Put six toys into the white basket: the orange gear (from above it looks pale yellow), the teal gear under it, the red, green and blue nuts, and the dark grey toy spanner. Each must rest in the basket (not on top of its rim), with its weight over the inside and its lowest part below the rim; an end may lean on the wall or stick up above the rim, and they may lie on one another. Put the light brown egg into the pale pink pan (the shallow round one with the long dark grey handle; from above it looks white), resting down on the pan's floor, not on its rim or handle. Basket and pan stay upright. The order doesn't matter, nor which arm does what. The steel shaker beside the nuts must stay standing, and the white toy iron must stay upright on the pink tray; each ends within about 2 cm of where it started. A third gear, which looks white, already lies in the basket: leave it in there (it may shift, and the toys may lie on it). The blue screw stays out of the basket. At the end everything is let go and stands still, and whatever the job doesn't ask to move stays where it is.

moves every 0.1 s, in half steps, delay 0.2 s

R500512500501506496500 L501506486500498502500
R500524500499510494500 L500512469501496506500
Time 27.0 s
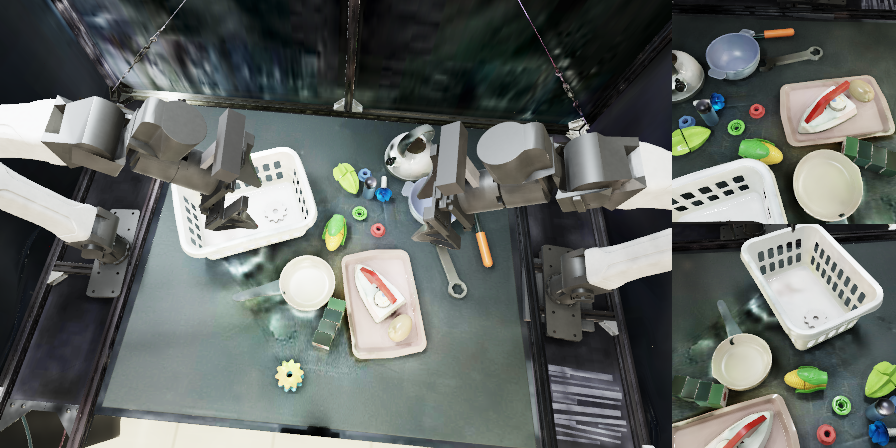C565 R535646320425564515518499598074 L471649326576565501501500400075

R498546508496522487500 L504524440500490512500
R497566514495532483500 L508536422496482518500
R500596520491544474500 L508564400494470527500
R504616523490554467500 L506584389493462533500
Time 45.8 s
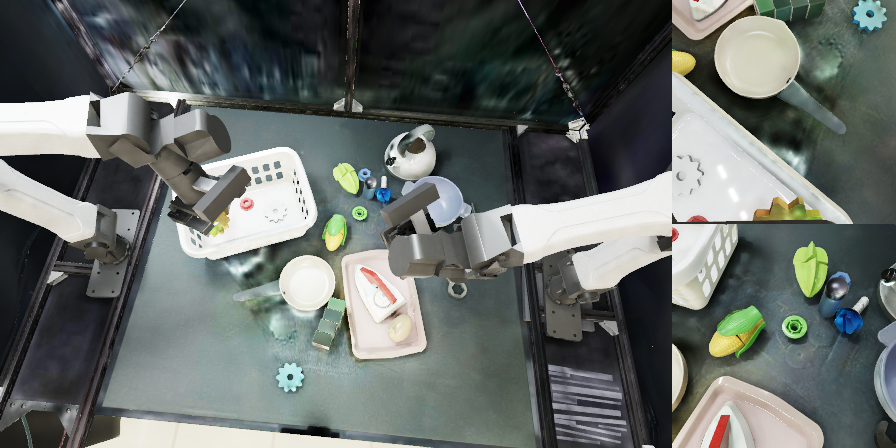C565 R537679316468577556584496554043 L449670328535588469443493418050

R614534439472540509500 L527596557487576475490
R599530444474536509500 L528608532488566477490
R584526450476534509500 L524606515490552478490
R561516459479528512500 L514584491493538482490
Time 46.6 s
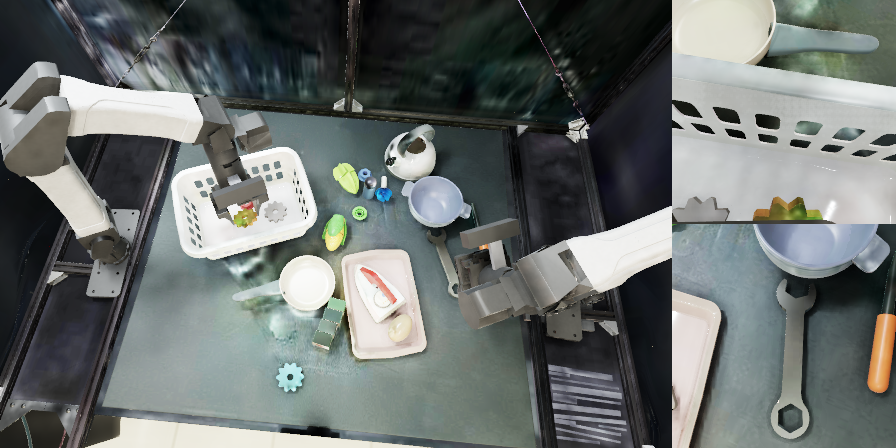C565 R569689301486587547596500530043 L455698342521581445410494457050

R506510499500506498500 L492514488
R504500499 L492508490
R504500499 L492508490
R504498499 L492508490
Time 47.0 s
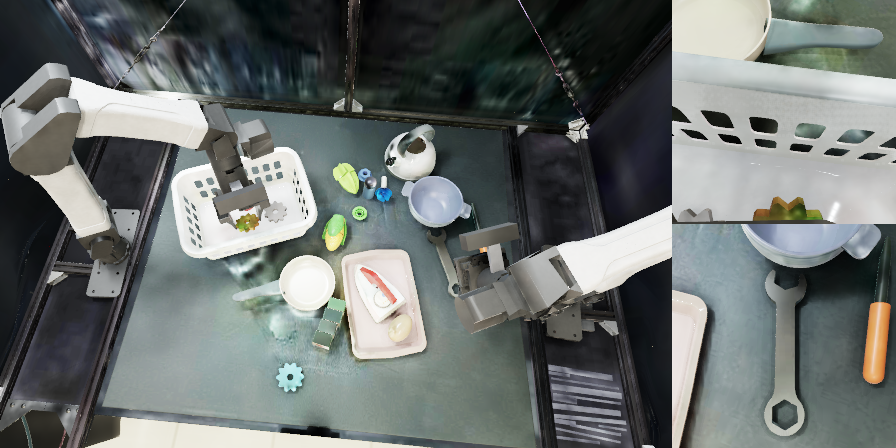C565 R569691300490587548597497526043 L456701341521581445409495458050

R504498499 L492508490
R504500499 L493504493
L497502495
hold
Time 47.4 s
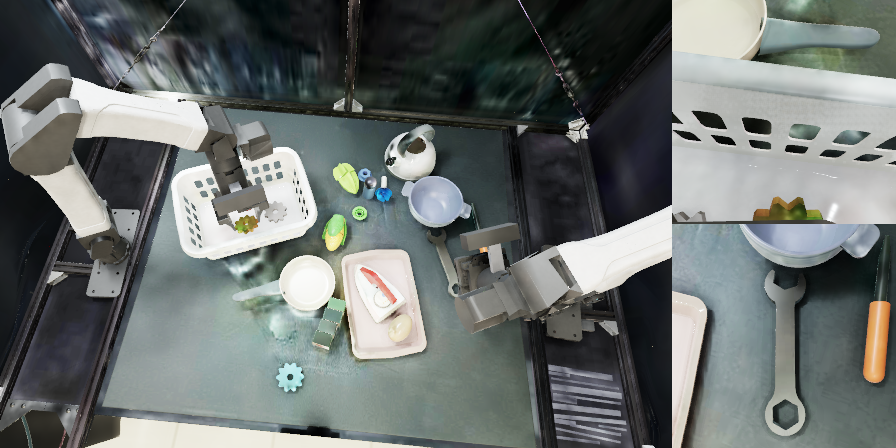C565 R569691300490587548597498525043 L455702340520580444409494459050

hold
hold
hold
hold
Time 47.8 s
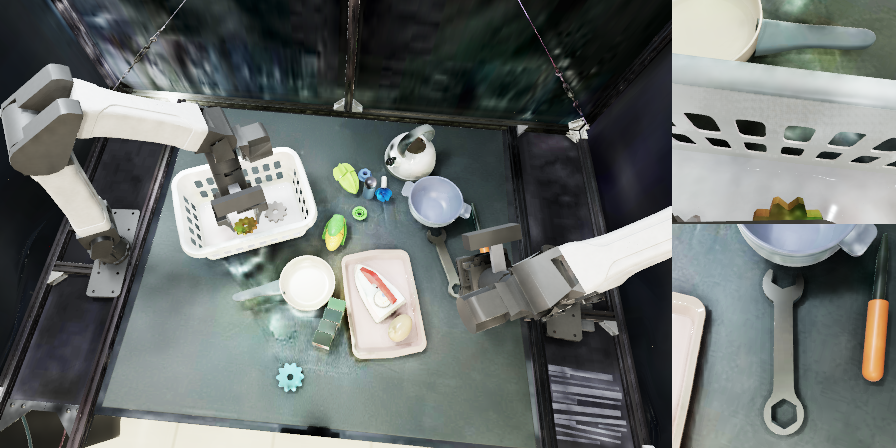C565 R570691300489587548597498525043 L454702340520580443409494459050

hold
L500498500500500500519
L500498500500500500519
L500498500500500500518
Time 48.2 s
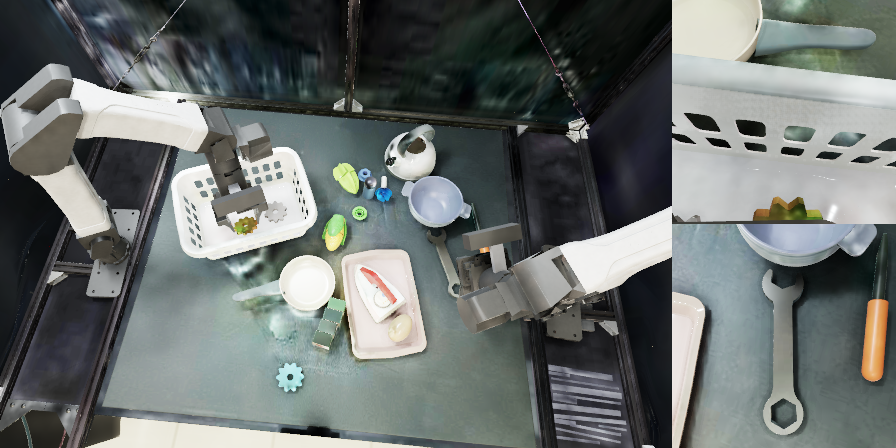C565 R570691300489587548597499525043 L454702340520580443409494459050

L500496500
L500472512506498491500
L498446522509496484500
L502402529514494480500
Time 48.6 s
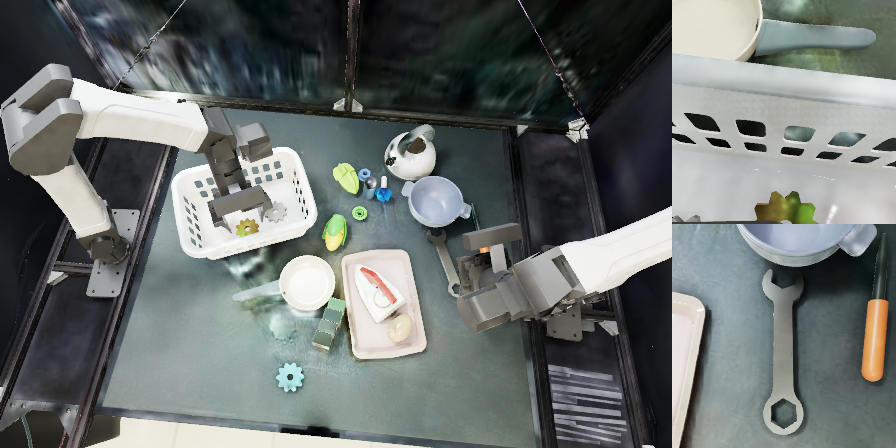C565 R570691300489587548597499525043 L455702340520580443409494459068

L505372536516492481500
L522352504516484489500
L534340474517474495500
L533364435513460507500
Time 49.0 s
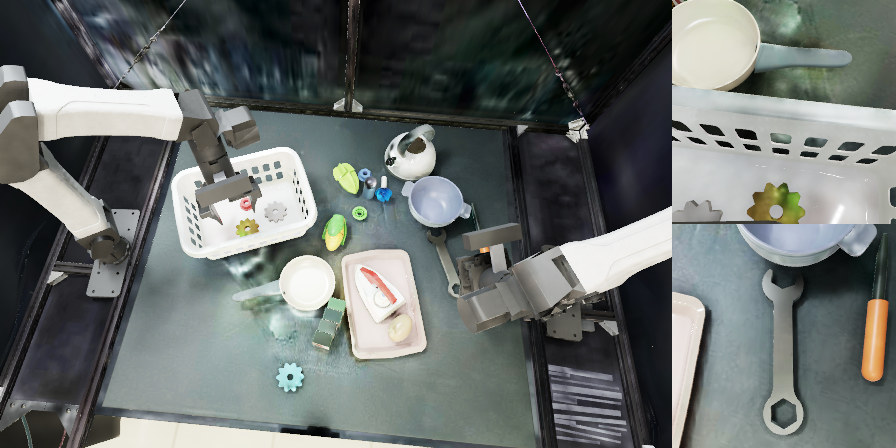C565 R570691300489587548597499525043 L453688340525580446409500458068

L530392414510446512500
R493504515500502502500 L528446404510434520500
R488508528499504504500 L533482398511426525500
R485524546 L534516391514418529505
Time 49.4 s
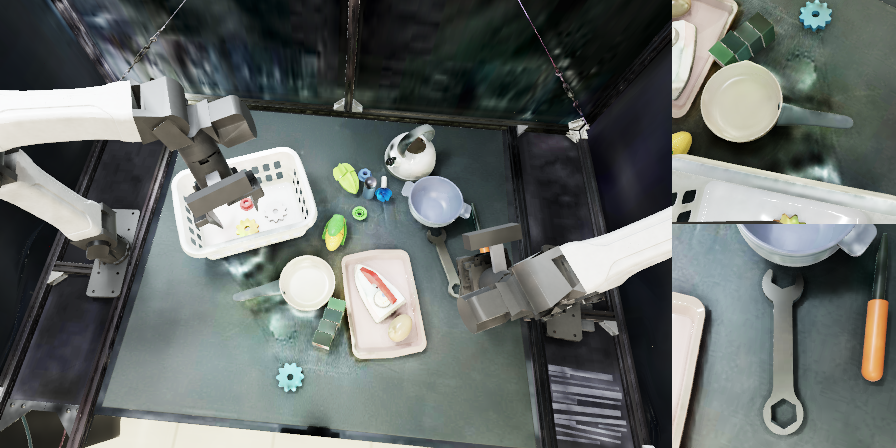C565 R570691300489587548597499525043 L459669327532583454414505450068

R486536560 L539536387517412528505
R491542565503496495500 L544556384517408528500
R495540566504492491500 L544562382518406524500
R498538551502492490500 L547560387518406520500
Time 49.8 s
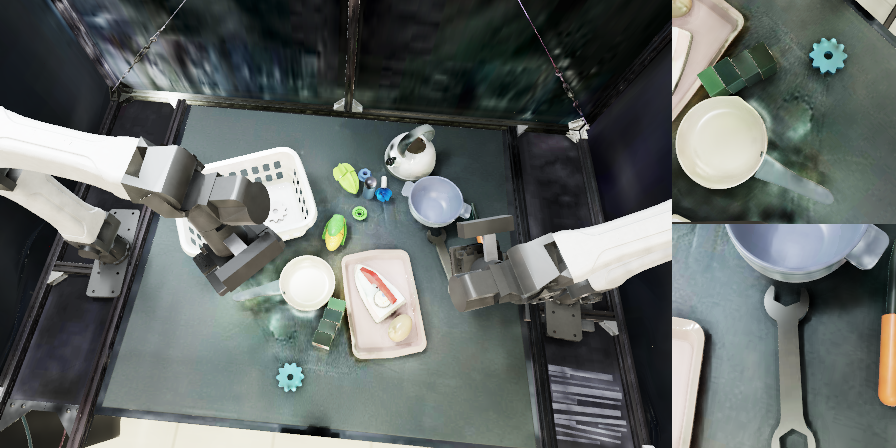C565 R566695307487587547598504520043 L464673303530590469428500430073

R502540539502492488500 L549556387517410516500
R506540522500492488500 L548548404514420511500
R507536514500494490500 L544540415513428507500
R509532506500494492500 L532534441509444506500
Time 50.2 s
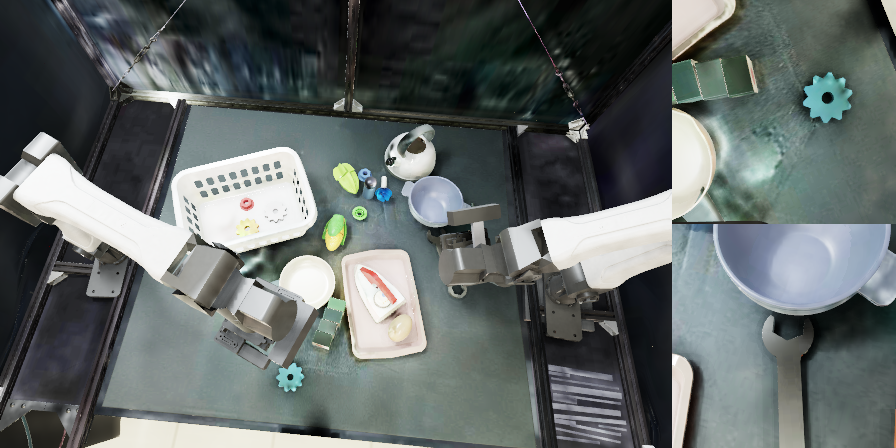C565 R565701315486587547598503522043 L469685282523597487456499410073

R508528500502496492500 L523532458507454504500
R506520501502498492500 L516520481506468501500
R504512503501498494500 L516508491504478499500
R499508504 L517498497503486496500
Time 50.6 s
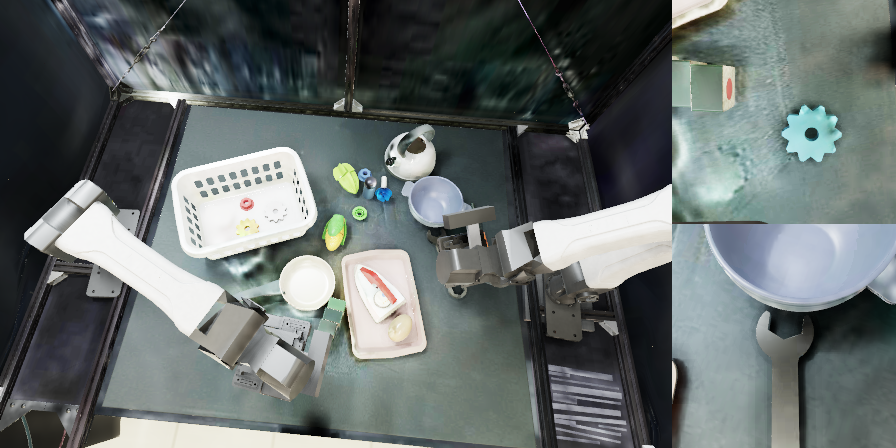C565 R566705315488587547597501524043 L471692271518598497478501402073

R499506504 L516496499501490494500
R499506504 L516496501503492495500
R499506504 L514498501503492496500
R500506502 L514498501503494496500
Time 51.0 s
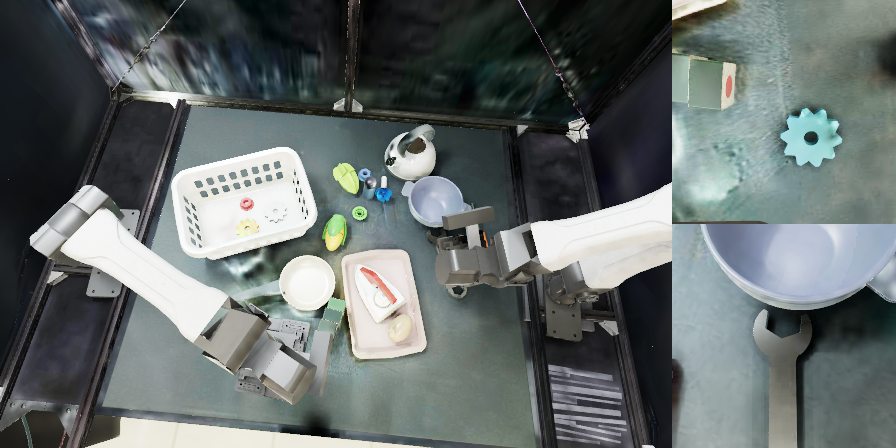C565 R566705315488587547597500525043 L471693271517598499483502401073

R500504502 L508500502
L504502503
hold
hold
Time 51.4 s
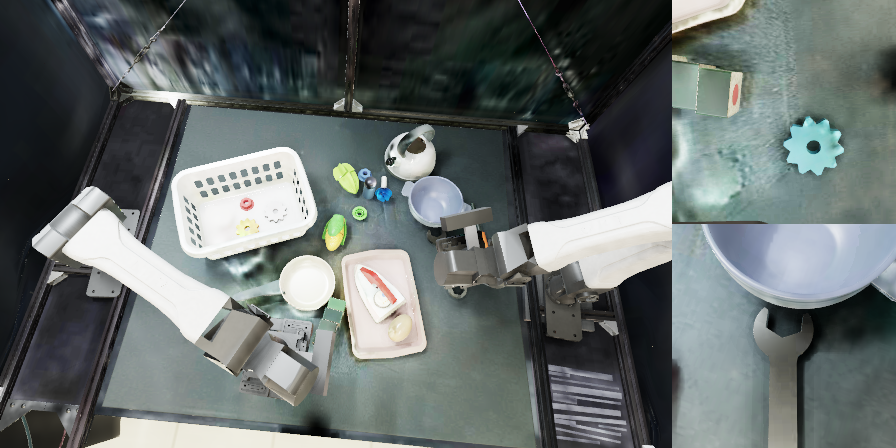C565 R566706315489588547597499525043 L473693271519598500486503401073

hold
hold
R500498502500500500460
R500498502500500500460
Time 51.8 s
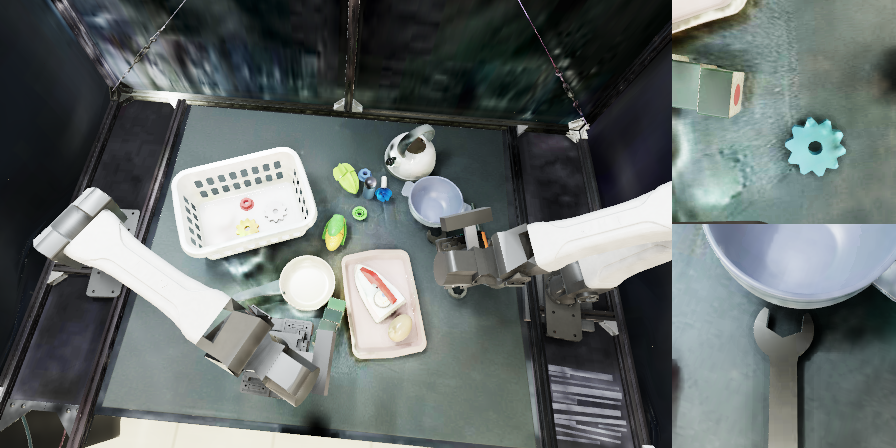C565 R566706315489588547597499526043 L473693271519598501486504401073

R500498500500500500471
R500498500500502500481
R501484494501500504481
R505472487502500509481
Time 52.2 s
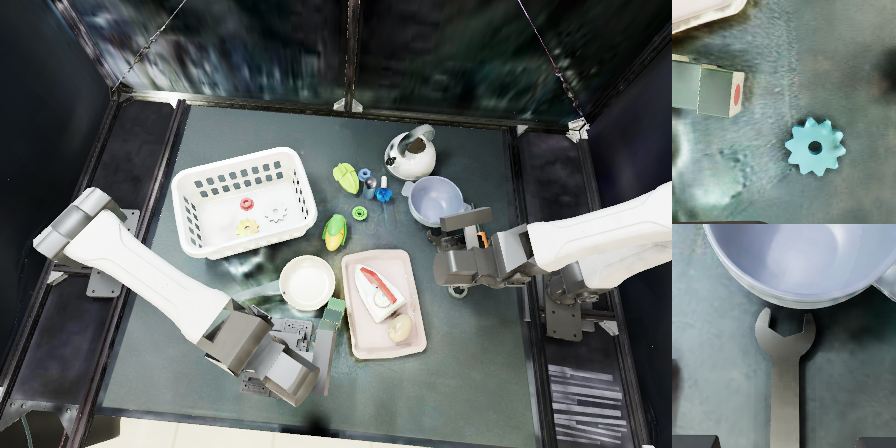C565 R566706315489588547597498526020 L473693271519598501486504401073

R507464483502500513490
R504462480501502515490
R510464480502504513490
R515464476500506512490
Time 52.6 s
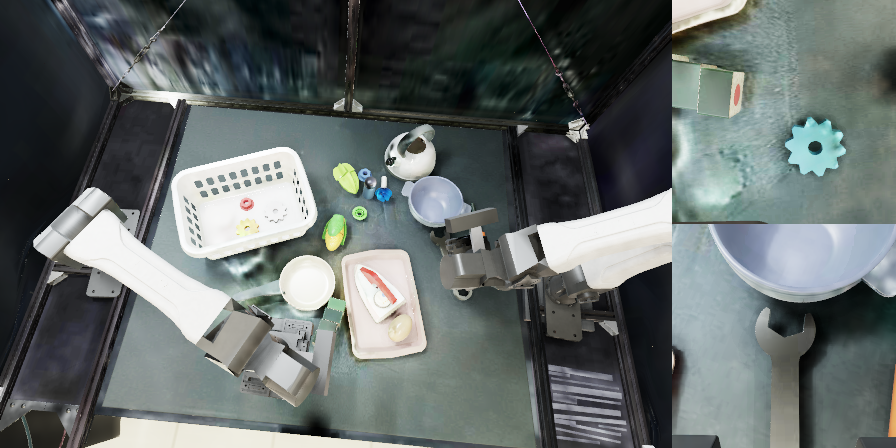C565 R568703313487587547596500528020 L473693271519598501486504401073

R505442466498504520490
R497420456495504524490
R468394455504492513490
R437376459509484504490
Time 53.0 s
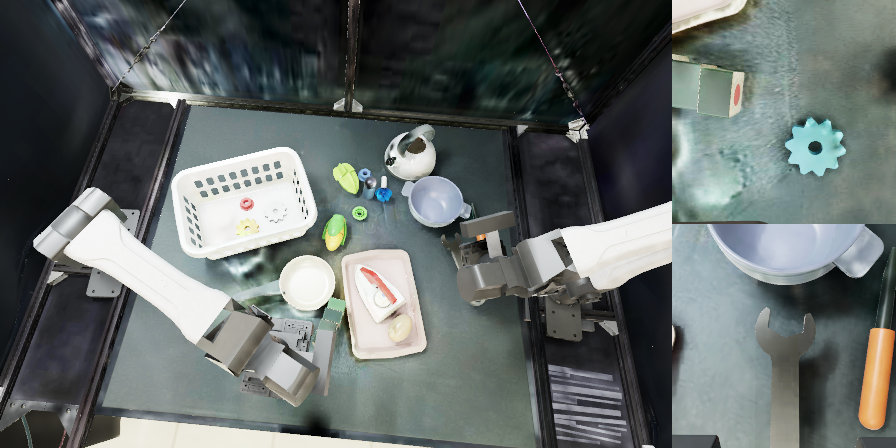C565 R573698308486587546596500529020 L473693271519598501486504401073

R389386492517472497490
R362404527522462490490
R354424556529452487490
R355432571531444486490
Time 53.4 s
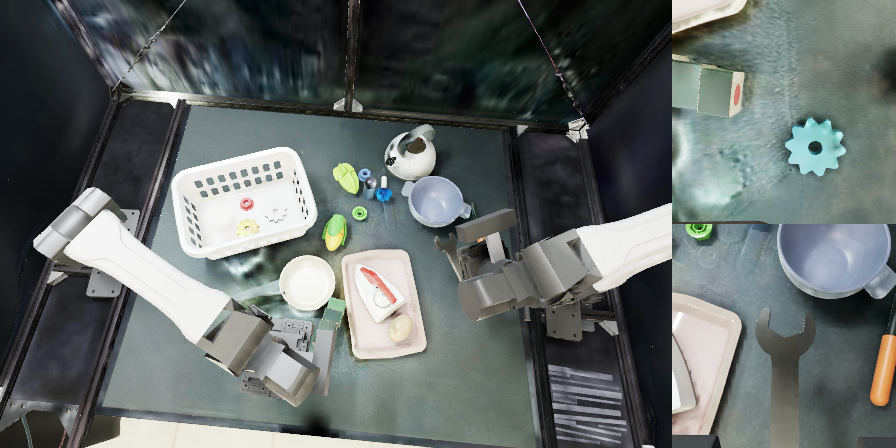C565 R565682302482586547593499537020 L473693271519598501486504401073

R359440574533440486490
R358442576533438486490
R360448576533436486490
R360450576533436486490
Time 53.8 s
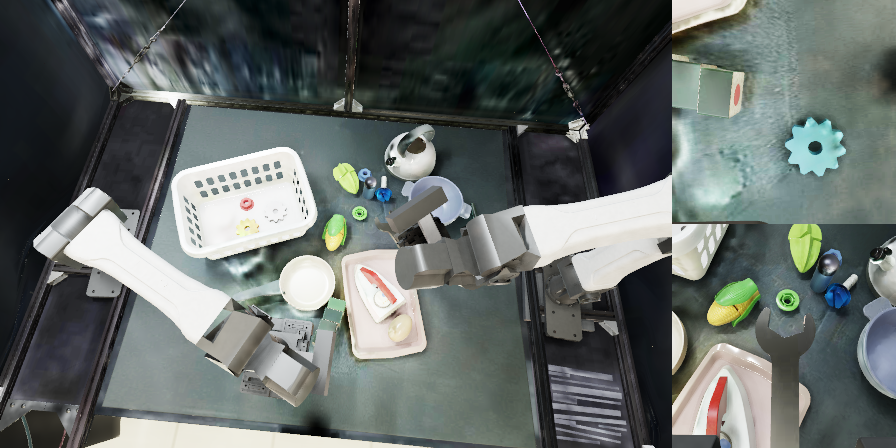C565 R539673310473581552582491556020 L473693271519598501486504401073

R361454574533436486490
R359458572533436488490
R357464571531434490490
R357468571531434490490
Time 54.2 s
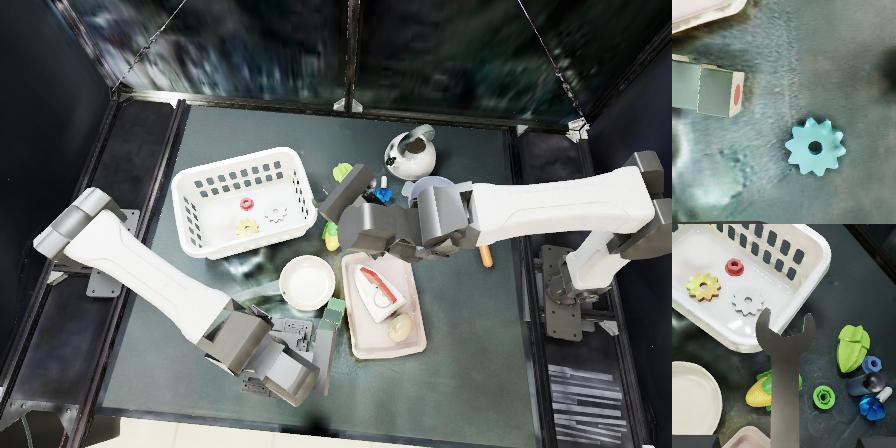C565 R511666324457572554560477577020 L473693271519598501486504401073

R355478573532434492490
R353486570531432496490
R361510572531430496490 L510510490496504497500
R367530575529428498490 L520520480493506495500
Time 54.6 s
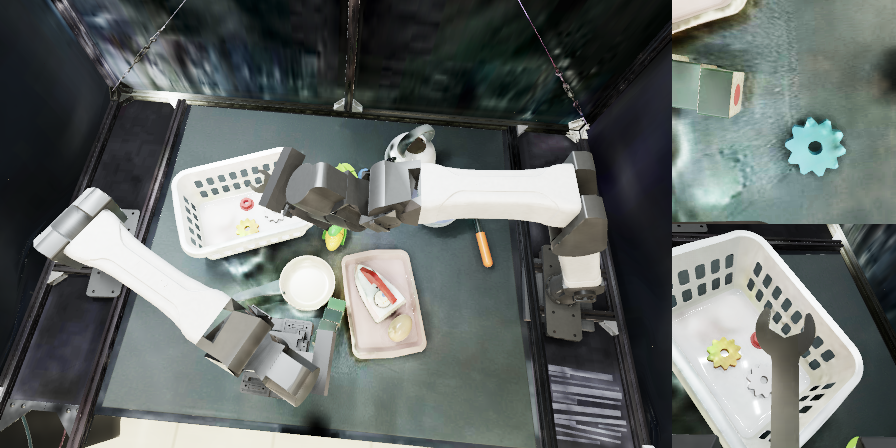C565 R489662335444566550538466586020 L473693271519598501486504401073

R389566576525432497490 L535536466490512490500
R407596575522434494490 L542548462490518488500
R446626556513446486490 L536550464492520490500
R470644537506456483490 L526550471495520495500
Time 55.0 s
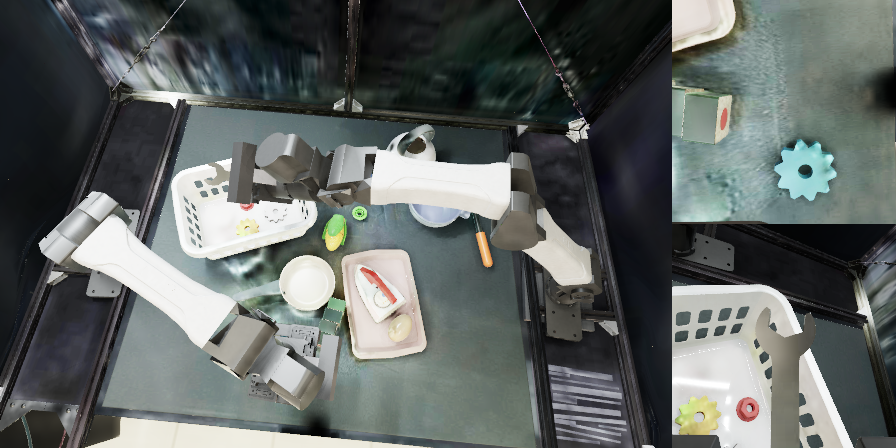C565 R466670350427558537508453588020 L478696267525597496484500401073

R485618513501468484490 L512544482498516500500
R494596499498478487490 L504538489500512502500
R498572487498484489490 L499528494502508502500
R501558486498490491490 L498524498
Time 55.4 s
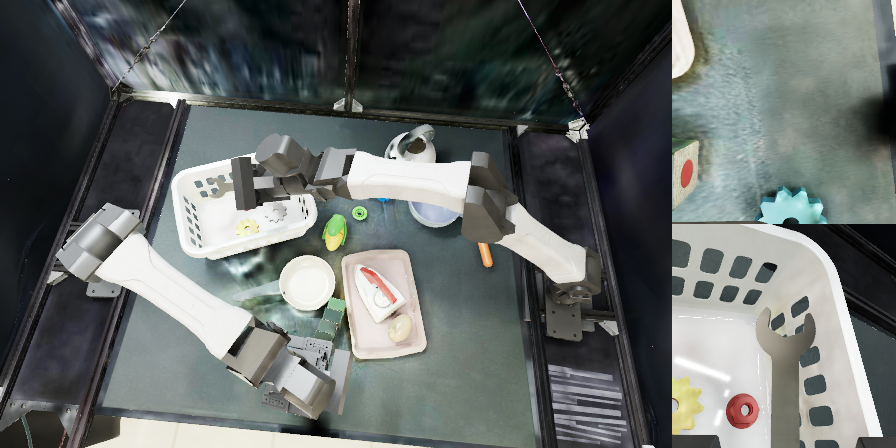C565 R462690358426563526488450586020 L483704264527596492478499403073

R502544488497494493490 L498514498
R502536490497496493490 L498510500
R502532492497496495490 L494508501
R502528492497498495490 L494508501
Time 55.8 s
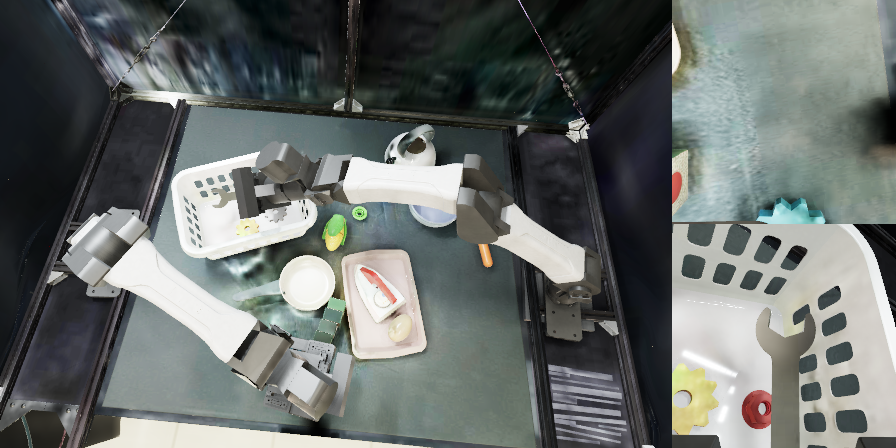C565 R461695358427564523483450585020 L483707263526596492476499403073

R502526492497498495490 L494508501
R502524492 L494508501
R501522494 L492510500
R501512496 L491510502
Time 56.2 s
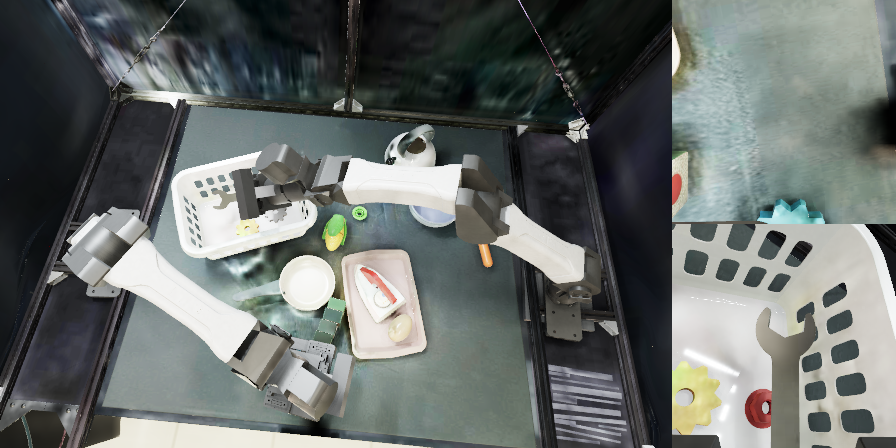C565 R462697357427565522483451585020 L484707263527596492476499403073

L491508502
R498496500 L494504501
R498494500 L496502499
R498492500
